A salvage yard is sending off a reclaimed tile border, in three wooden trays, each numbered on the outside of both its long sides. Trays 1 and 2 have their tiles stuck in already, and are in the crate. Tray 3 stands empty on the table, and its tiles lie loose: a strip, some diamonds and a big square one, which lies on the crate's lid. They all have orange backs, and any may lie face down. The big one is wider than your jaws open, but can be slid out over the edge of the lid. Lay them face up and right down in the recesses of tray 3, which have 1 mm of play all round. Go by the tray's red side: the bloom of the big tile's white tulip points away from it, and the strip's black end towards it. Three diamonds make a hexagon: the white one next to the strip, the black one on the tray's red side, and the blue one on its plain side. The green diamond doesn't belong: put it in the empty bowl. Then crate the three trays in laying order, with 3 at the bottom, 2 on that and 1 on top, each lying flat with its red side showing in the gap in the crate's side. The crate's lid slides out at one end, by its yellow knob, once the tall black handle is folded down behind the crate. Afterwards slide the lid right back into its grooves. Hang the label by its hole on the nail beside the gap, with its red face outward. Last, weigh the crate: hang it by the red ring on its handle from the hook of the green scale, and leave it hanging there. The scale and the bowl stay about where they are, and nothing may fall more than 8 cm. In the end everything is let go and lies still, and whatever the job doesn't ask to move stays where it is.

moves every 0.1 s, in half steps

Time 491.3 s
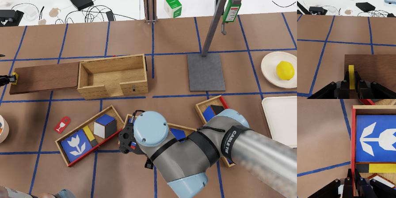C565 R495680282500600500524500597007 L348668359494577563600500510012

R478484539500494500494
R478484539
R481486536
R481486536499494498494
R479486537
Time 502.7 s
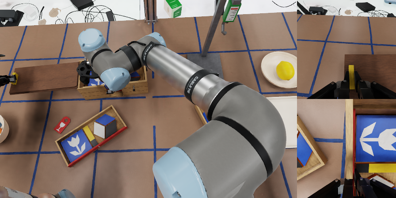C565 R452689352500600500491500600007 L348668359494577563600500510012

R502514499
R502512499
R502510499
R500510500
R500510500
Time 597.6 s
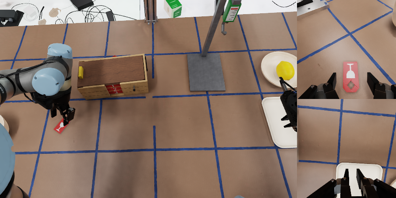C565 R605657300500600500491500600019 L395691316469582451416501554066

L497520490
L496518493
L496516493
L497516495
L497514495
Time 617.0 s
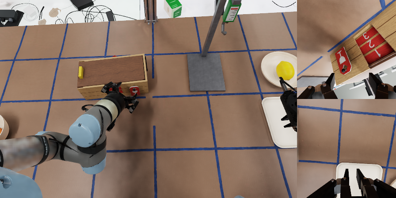C565 R605657300500600500491500600019 L471672344524564573421469553072

L488478520499536519500
L487476523498540522500
L486476524498544522500
L488480520499538519500
L486478524498542522500
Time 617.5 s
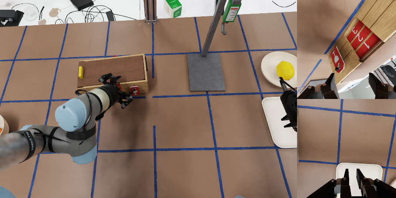C565 R605657300500600500491500600019 L469668347533568566440461570072

L485476527498544522500
L487480523499538519500
L487478526498542522500
L485478527498544522500
L487482523497538520500
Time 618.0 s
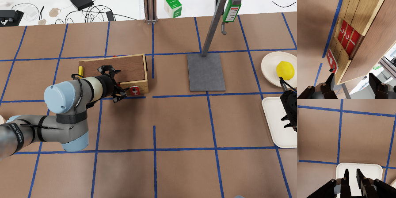C565 R605657300500600500491500600019 L467666351538572557460457581072

L487480526497540520500
L486480528498544522500
L487482526499538519500
L486482528498542522500
L485482531498544522500
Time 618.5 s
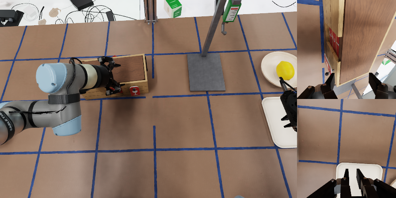C565 R605657300500600500491500600019 L465664355541577548483455588072

L487484526499538519500
L486484528497540520500
L485484531498542522500
L486486528497538520500
L485488531498540522500
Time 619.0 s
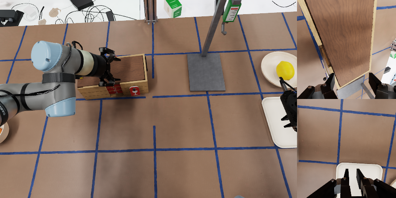C565 R605657300500600500491500600019 L463661359542582539505455589072

L483488532496542523500
L486490528497538520500
L485490531497540520500
L484492534498544522500
L485492531497540520500
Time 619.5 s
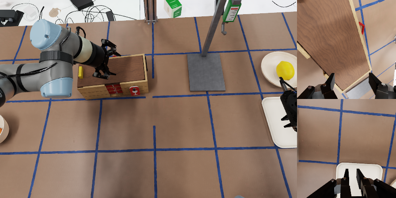C565 R605657300500600500491500600019 L460660365540587529530458586072

L484492534498542522500
L483492536498542522500
L486494533497538520500
L487494534497540520500
L485494535496542523500
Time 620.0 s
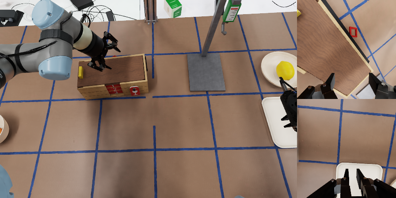C565 R605657300500600500491500600019 L458659370536591521549462578072

L486496533497540520500
L485496535498542522500
L486496537498542522500
L485496535497540520500
L486496537497540520500
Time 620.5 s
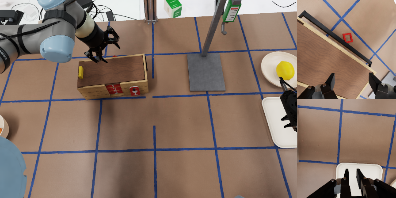C565 R605657300500600500491500600019 L455658376528595513570470565072

L485496540495542521500
L486498537497540520500
L485498540496542523500
L485500540498542522500
L485500540498540522500
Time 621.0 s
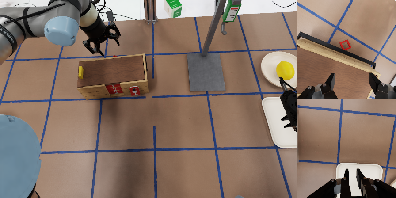C565 R605657300500600500491500600019 L453658382520598506585480549072

L485500540497538520500
L487502539497538520500
L486502537496536518500
L488502536496536518500
L488508536496536518500
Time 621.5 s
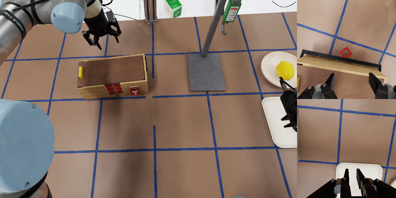C565 R605657300500600500491500600019 L451658388511599502594489531072

L488514536498536517500
L486518537499536519500
L489518529499528514500
L492524523498522513500
L495532516498516508500
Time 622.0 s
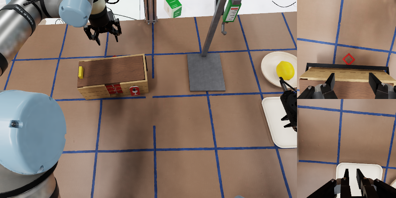C565 R605657300500600500491500600019 L449661394503600500599497516072

L498538513499514507500
L499540510498512505500
L499540507500508504500
L499540503
L498538501
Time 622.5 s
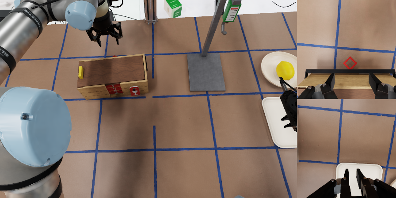C565 R605657300500600500491500600019 L448666395500600500599500511072

L499536498
L501534497
L501530497
L501528497
L501524497
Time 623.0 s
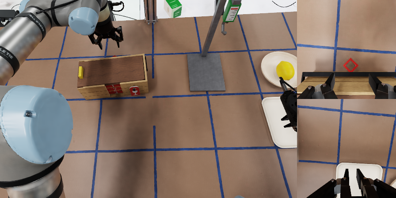C565 R605657300500600500491500600019 L448671395500600500599500510072

L501522497
L501520497
L501518497
L502518499
L502516499
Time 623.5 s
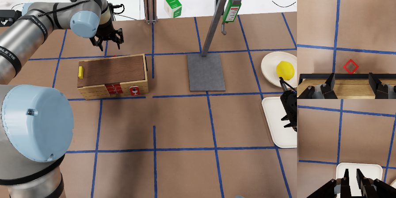C565 R605657300500600500491500600019 L448674395499600500599500510072

L501514497
L501512497
L501512497
L501512497
L501510497
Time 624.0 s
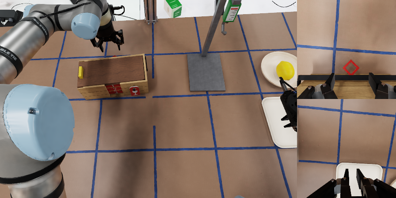C565 R605657300500600500491500600019 L448676395499600500599500510072

L501510497
L501510497
L501510497
L501510497
L501510497
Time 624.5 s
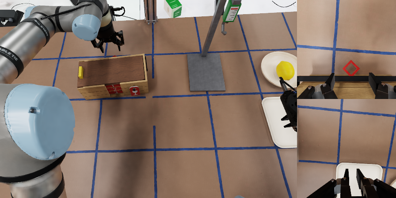C565 R605657300500600500491500600019 L448677395499600500599500510072

L501510497
L501510497
L501508497
L501506497
L501504497
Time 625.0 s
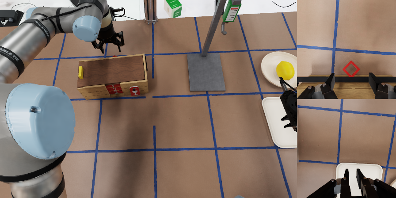C565 R605657300500600500491500600019 L448678395499600500599500510072

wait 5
L502510499
L502518499
L502526499
L500530500
L500530500
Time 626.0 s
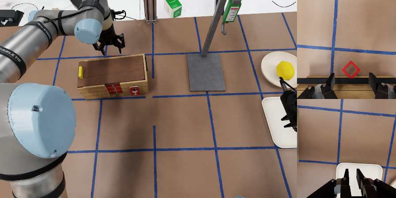C565 R605657300500600500491500600019 L449680395499600500599501510072

L500528500
L500526500
L500524500
L500522500
L500520500
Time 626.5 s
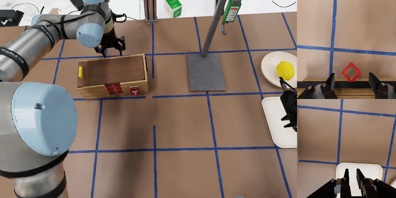C565 R605657300500600500491500600019 L449685395499600500599501510072

L501518502
L501516502
L501514502
L500512500
L500510500
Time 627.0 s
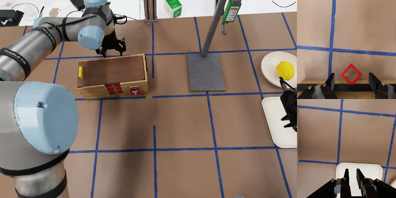C565 R605657300500600500491500600019 L449687394499600500600501510072

L500508500
L498508501
L499508503
L499508503
L499508503
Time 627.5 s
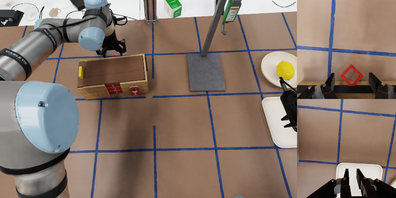C565 R605657300500600500491500600019 L449689394499600500600501510072

L499508503
L498508501
L500508500
L500508500
L498508501
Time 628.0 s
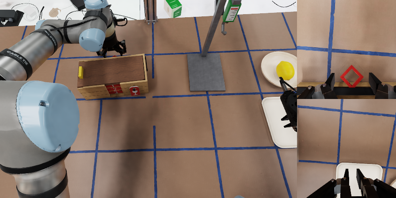C565 R605657300500600500491500600019 L449690394499600500600501510072

L499506503
L499506503
L499506503
L499504503500500500460
L499502503500500500460
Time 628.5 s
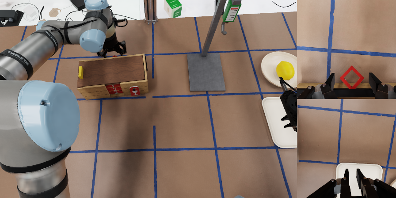C565 R605657300500600500491500600019 L449691394499600500600501510072

L498500501500500500460
L499500503
L499498503500500500460
L498498501500500500460
L498498501500500500460
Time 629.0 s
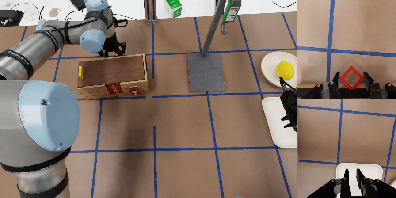C565 R605657300500600500491500600019 L449691394499600499600501510051

L499498503500500500460
hold
hold
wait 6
L499488503
L498478505
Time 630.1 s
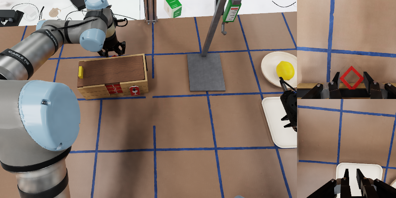C565 R605657300500600500491500600019 L449691395499600499600501510051

L499466507
L499458510
L499450510
L499446510
L499446507
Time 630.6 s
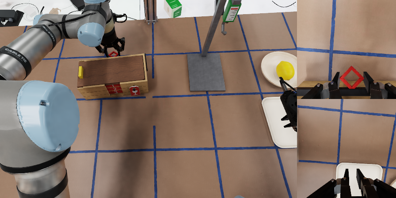C565 R605657300500600500491500600019 L449685396499600499600501510051

L498446505504500500490
L499444503
L500444500
L499444498504500500490
L499450498
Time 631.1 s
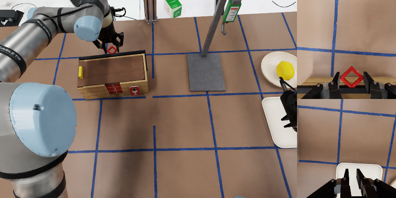C565 R605657300500600500491500600019 L449678397499600501600500510051

L500450496512500500490
L499450494519500501490
L501448493526500502490
L501448490531498503490
L502456492527498504490
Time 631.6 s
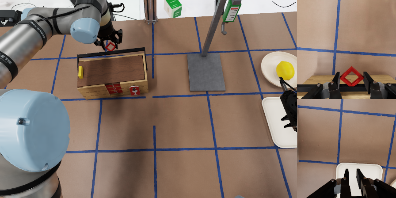C565 R605657300500600500491500600019 L448671396499599510600500510051

L501456490529498503490
L502456487529500503490
L503454485530500502490
L502450483531500503490
L502458483526500502490
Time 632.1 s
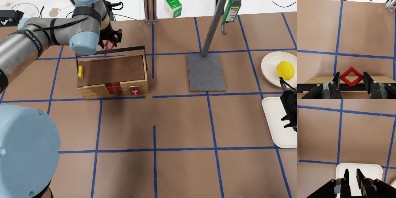C565 R605657300500600500491500600019 L449666394497597524600500510051

L501458481527500504490
L502458478529500503490
L503456476531500503490
L504454473533500502490
L502462478526500502490
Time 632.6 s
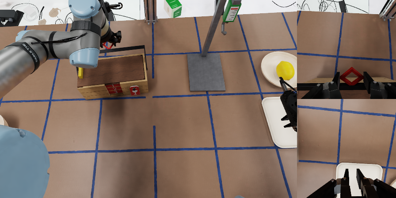C565 R605657300500600500491500600019 L449661391496593537600500510051

L503464476529498503490
L504464473529498503490
L504462470531498503490
L505460468533500502490
L504466473526500502490
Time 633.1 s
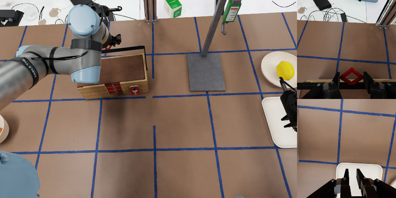C565 R605657300500600500491500600019 L449656387494586551599501510051

L504468470528500501490
L503468469529500503490
L504468466531500503490
L504466461533500502490
L505470468526500502490
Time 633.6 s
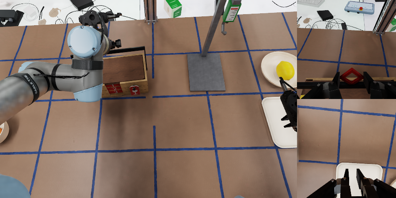C565 R605657300500600500491500600019 L450652383493578562599500510051

L504472466529500503490
L505474463529500503490
L506474460531500503490
L506472456533500502490
L504476466528500501490
